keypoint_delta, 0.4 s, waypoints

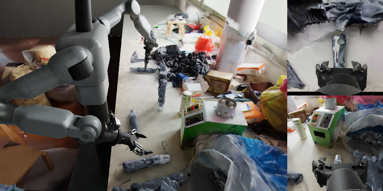R 28 695 562, 76 60 25, 30 2 -95, 89. L 22 804 1553, -13 99 0, -6 -1 -100, 83. Camera 864, 0 59 81, 100 -1 0

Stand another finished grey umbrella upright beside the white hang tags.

L499532505496501496497500505
